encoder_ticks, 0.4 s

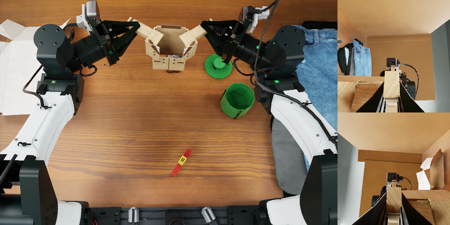R joints 7 93 57 38 -53 90, 423 -67 315, 52 86 2, 5 0 -100, 13. L joints -3 92 57 36 58 -90, 418 93 316, 50 -87 2, -4 0 100, 13. Camera 29 35 866, 32 -3 -95, -1 -100 2
2130,3101,2697,2483,1450,3076,13,2019,3090,2697,2458,2711,1030,13

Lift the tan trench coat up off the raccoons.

2180,3157,2492,2725,1619,3065,7,1980,3141,2485,2709,2567,1014,7
